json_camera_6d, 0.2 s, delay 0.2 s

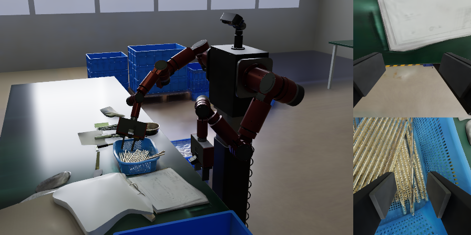R -255 156 1908, -19 95 -26, -96 -23 -13, 42. L 104 228 1542, 1 93 36, -30 -34 89, 78. Camera 856, 0 -94 -34
{"right": {"position": [-0.255, 0.156, 1.908], "rotation": [0.184, -0.224, -0.957, -0.964, -0.231, -0.131], "gripper": 0.042}, "left": {"position": [0.104, 0.228, 1.542], "rotation": [-0.954, 0.115, -0.277, -0.300, -0.337, 0.893], "gripper": 0.078}}

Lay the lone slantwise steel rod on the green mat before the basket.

{"right": {"position": [-0.257, 0.162, 1.910], "rotation": [0.184, -0.225, -0.957, -0.964, -0.231, -0.131], "gripper": 0.012}, "left": {"position": [0.104, 0.228, 1.542], "rotation": [-0.954, 0.115, -0.277, -0.300, -0.337, 0.893], "gripper": 0.078}}
